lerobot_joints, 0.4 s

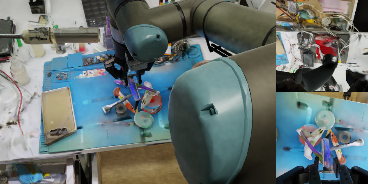R joints 102 -60 90 -121 -91 3, 609 -36 68, 0 0 -100, -16 99 0, 31. L joints 110 -114 106 -110 -100 18, 371 522 416, 48 -1 -88, 1 100 -1, 87. Camera -7 -3 845, 59 -5 -80, -13 -99 -4
{"right_j1.pos": 102.1, "right_j2.pos": -60.2, "right_j3.pos": 90.1, "right_j4.pos": -120.7, "right_j5.pos": -90.7, "right_j6.pos": 3.4, "right_grip.pos": 36, "left_j1.pos": 109.5, "left_j2.pos": -114.3, "left_j3.pos": 106.5, "left_j4.pos": -109.6, "left_j5.pos": -100.1, "left_j6.pos": 17.9, "left_grip.pos": 99}

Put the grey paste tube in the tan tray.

{"right_j1.pos": 102.0, "right_j2.pos": -59.6, "right_j3.pos": 90.3, "right_j4.pos": -121.1, "right_j5.pos": -90.6, "right_j6.pos": 3.4, "right_grip.pos": 0, "left_j1.pos": 109.5, "left_j2.pos": -114.3, "left_j3.pos": 106.5, "left_j4.pos": -109.6, "left_j5.pos": -100.1, "left_j6.pos": 17.9, "left_grip.pos": 99}
